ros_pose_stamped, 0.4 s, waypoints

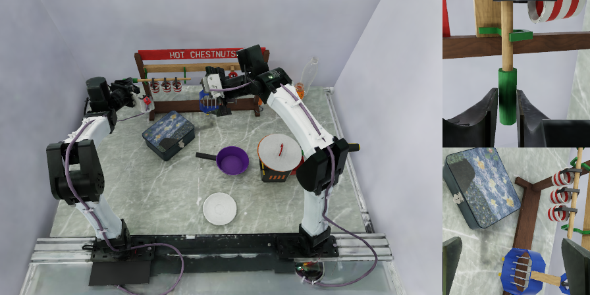R 396 32 317, 8 89 -45, 78 22 58, 87. L 542 310 231, 86 -44 -26, -30 -1 -96, 15. Camera -175 17 953, 52 -4 -85, -2 -100 3
right_pose: {position: {x: 0.3961, y: 0.0322, z: 0.3170}, orientation: {x: -0.393, y: -0.756, z: -0.485, w: 0.197}}
right_gripper: {position: 0.0872}
left_pose: {position: {x: 0.5417, y: 0.3096, z: 0.2308}, orientation: {x: -0.461, y: 0.646, z: -0.542, w: 0.277}}
left_gripper: {position: 0.0151}

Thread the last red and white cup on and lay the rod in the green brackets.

right_pose: {position: {x: 0.4011, y: 0.0306, z: 0.3264}, orientation: {x: -0.392, y: -0.755, z: -0.494, w: 0.179}}
right_gripper: {position: 0.0878}
left_pose: {position: {x: 0.5483, y: 0.3073, z: 0.2314}, orientation: {x: -0.448, y: 0.645, z: -0.548, w: 0.287}}
left_gripper: {position: 0.0000}
